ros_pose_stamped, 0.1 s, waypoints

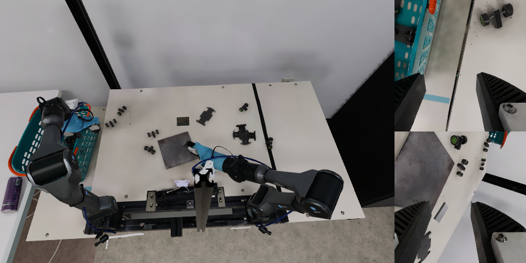R 214 -36 258, 58 65 -49, 18 48 86, 48. L 320 398 245, 19 3 -98, 20 -98 1, 58. Camera -172 -49 1061, 50 -2 -86, -5 -100 -1
right_pose: {position: {x: 0.2141, y: -0.0358, z: 0.2580}, orientation: {x: 0.232, y: 0.831, z: 0.455, w: 0.222}}
right_gripper: {position: 0.0482}
left_pose: {position: {x: 0.3199, y: 0.3980, z: 0.2449}, orientation: {x: -0.990, y: -0.101, z: -0.097, w: 0.003}}
left_gripper: {position: 0.0579}

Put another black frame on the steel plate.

right_pose: {position: {x: 0.2140, y: -0.0359, z: 0.2573}, orientation: {x: 0.232, y: 0.832, z: 0.454, w: 0.220}}
right_gripper: {position: 0.0483}
left_pose: {position: {x: 0.3413, y: 0.2314, z: 0.2389}, orientation: {x: -0.991, y: 0.030, z: -0.132, w: -0.006}}
left_gripper: {position: 0.0568}
